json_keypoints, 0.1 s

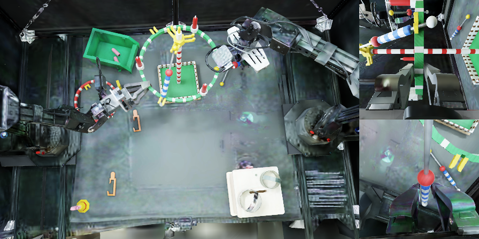R 186 -192 226, -10 3 -99, 88 47 -7, 14. L 133 104 196, 56 -83 3, 2 -2 -100, 14. Camera -165 19 1052, 21 -1 -98, -4 -100 0
{"right": {"points": [198.5, -196.3, 345.0, 171.6, -200.3, 226.9, 201.2, -184.5, 224.4]}, "left": {"points": [65.9, 203.1, 192.1, 133.4, 103.3, 178.6, 132.6, 104.0, 212.5]}}

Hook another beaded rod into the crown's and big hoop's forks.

{"right": {"points": [237.3, -177.9, 398.5, 201.8, -156.2, 285.5, 220.4, -149.4, 282.8]}, "left": {"points": [65.9, 203.2, 192.2, 133.2, 103.5, 185.5, 132.8, 103.9, 205.5]}}
